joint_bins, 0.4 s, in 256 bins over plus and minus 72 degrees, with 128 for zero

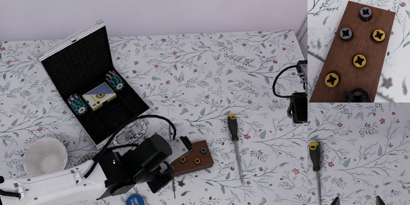R joints 3 88 76 -59 0 3, 339 -379 170, 32 0 -95, 1 -100 0, 44. L joints -61 118 77 -14 0 0, 248 -48 52, 29 -52 -81, -87 -49 0, 14. Camera 17 -18 811, 50 1 -87, -3 -100 -2

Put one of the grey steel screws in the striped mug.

128 128 128 128 128 128 120 128 124 129 130 127 128 35
